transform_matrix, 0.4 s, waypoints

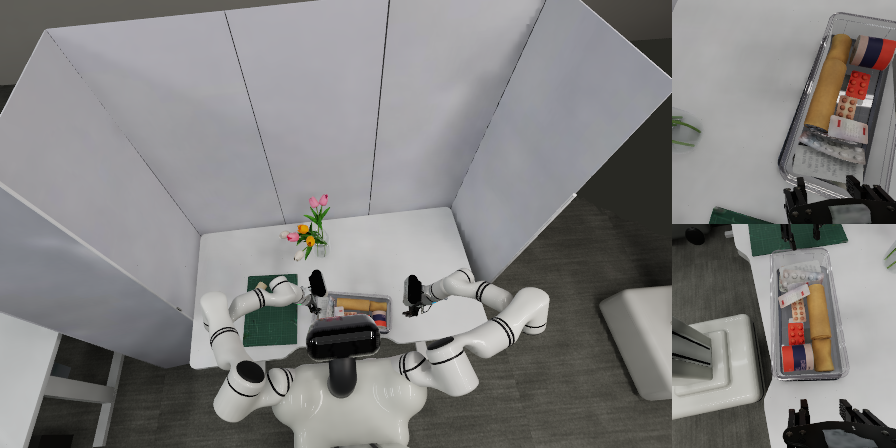R 260 -257 170, 8 33 -94, 97 -23 1, 41. L 336 79 111, 14 -28 -95, -98 -19 -9, 53. Camera -110 15 1469, 50 -3 -86, -11 -99 -2
right matrix: 0.211 0.974 0.083 0.260 0.917 -0.227 0.328 -0.257 0.339 0.007 -0.941 0.170; gripper: 0.041
left matrix: 0.151 -0.978 0.141 0.336 -0.943 -0.186 -0.278 0.079 0.298 -0.091 -0.950 0.111; gripper: 0.053

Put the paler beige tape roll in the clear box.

right matrix: 0.212 0.974 0.083 0.260 0.917 -0.228 0.327 -0.256 0.338 0.007 -0.941 0.170; gripper: 0.040
left matrix: 0.561 -0.781 0.275 0.387 -0.794 -0.601 -0.085 0.215 0.232 -0.171 -0.958 0.102; gripper: 0.054
